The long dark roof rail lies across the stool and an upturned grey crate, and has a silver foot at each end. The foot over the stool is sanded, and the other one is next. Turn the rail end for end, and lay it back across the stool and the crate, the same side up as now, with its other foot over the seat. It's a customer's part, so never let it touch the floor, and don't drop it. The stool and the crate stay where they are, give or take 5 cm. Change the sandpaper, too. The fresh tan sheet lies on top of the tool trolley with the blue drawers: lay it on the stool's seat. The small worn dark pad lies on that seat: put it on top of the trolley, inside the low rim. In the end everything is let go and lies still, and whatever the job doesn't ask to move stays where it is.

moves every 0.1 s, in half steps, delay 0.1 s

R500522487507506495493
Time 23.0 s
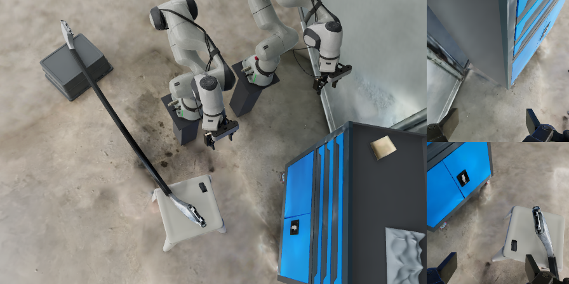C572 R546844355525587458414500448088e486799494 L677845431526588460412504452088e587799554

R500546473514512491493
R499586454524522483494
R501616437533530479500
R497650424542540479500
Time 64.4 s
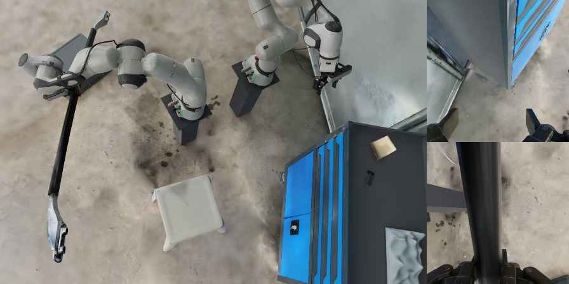C572 R354905438534594492407532482028e445808435 L677845431526588460412504452088e587799554

R405298471467562533490
R403300475467562533490
R404308477468562531490
R402312481468562531490
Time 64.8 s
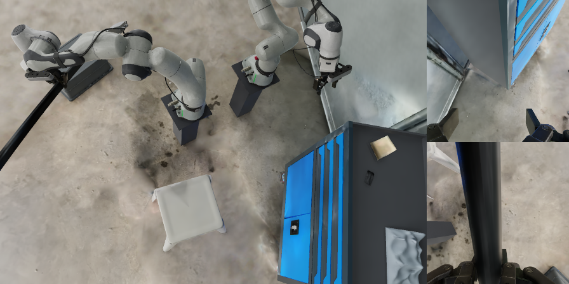C572 R344877437515595474402518508028e451800440 L677845431526588460412504452088e587799554

R403322484468562526490
R403330488469562525490
R401344492470560523490
R402356494471558521490
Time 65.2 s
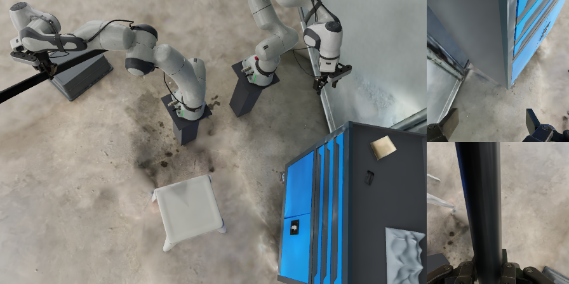C572 R336855437498593462407512534028e455795443 L677845431526588460412504452088e587799554

R402370499471556521490
R401380501471554521490
R402390503472552519490
R402394506472550519490
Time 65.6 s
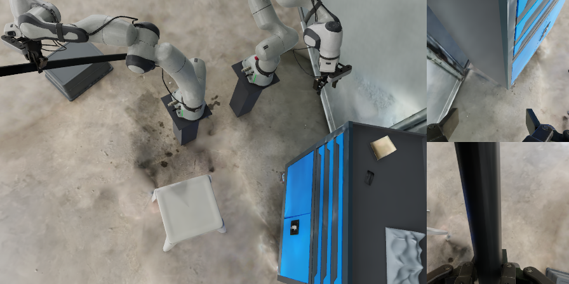C572 R330843438486589457417513555028e456795445 L677845431526588460412504452088e587799554

R404402507474546520490
R406408508474544520490
R410414510475540518490
R414420510476538519490
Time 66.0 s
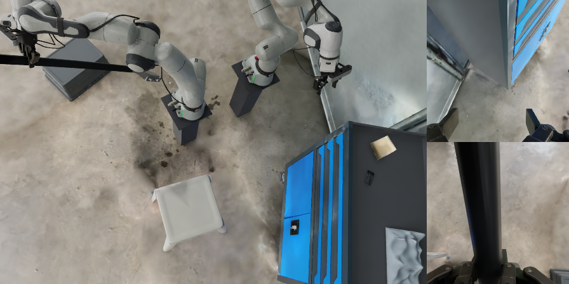C572 R324836440477586454429517568028e456795446 L677845431526588460412504452088e587799554

R418424511476536519490
R420428511477534518490
R426432509479530519490
R428434508480528517490
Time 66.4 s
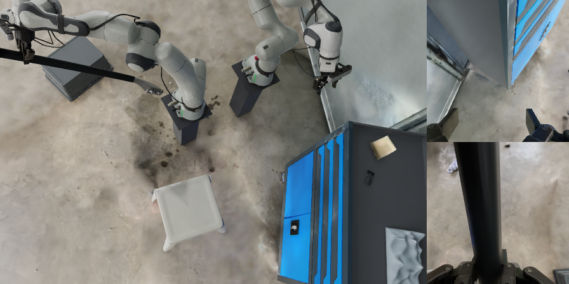C572 R321832442471584454437520575028e456795446 L677845431526588460412504452088e587799554

R431438507482524518490
R434438506484520519490
R436440503484518519490
R437440504485516519490
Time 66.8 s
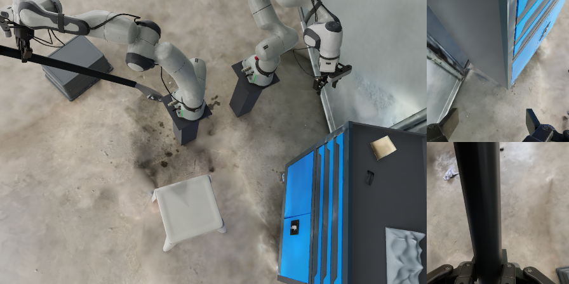C572 R320831443469583454442522578028e456794447 L677845431526588460412504452088e587799554

R436442501485514519490
R437442499485514519490
R437442499485514519490
R437444499485512519490
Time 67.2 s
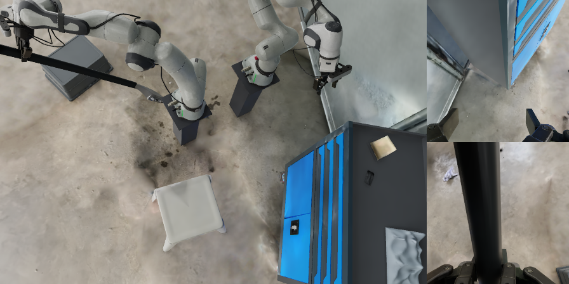C572 R319831443468583454443522579028e456795447 L677845431526588460412504452088e587799554

R443446497488512519490
R454454497490508515490
R468460492494504512490
R483464489497500510490
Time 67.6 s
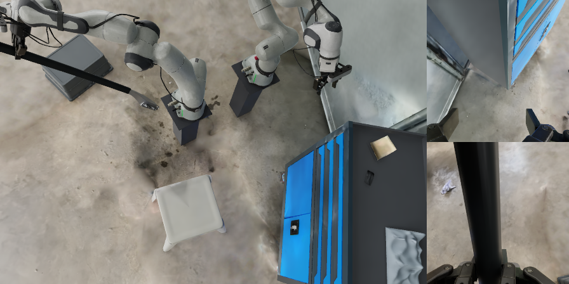C572 R313828444460578451447524581028e454796448 L677845431526588460412504452088e587799554

R496472491502498505490
R501482494
R505492496
R506504497
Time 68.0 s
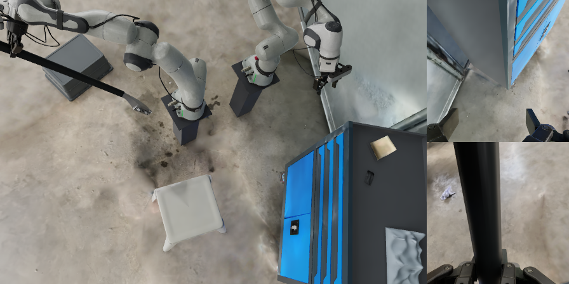C572 R311823443457576451446522581028e454797448 L677845431526588460412504452088e587799554

R508510497
R507512499
R509510500
R508506502
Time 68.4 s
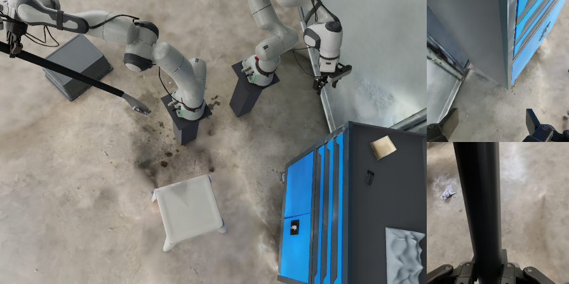C572 R311824443458577451446522581028e453797448 L677845431526588460412504452088e587799554

R508504502
R506500501
R504498500
R504496500
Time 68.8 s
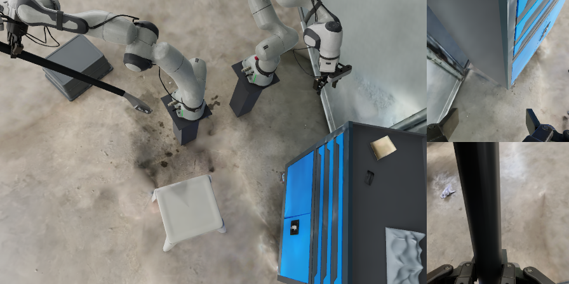C572 R311825443459577452446522581028e453797448 L677845431526588460412504452088e587799554

R504496500
R504496500
R504496500
R504496500
R504496500
R504498500
hold
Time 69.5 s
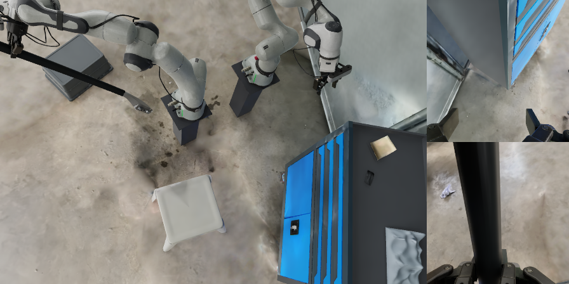C572 R312824443459577452446522581028e454797448 L677845431526588460412504452088e587799554

hold
hold
hold
hold
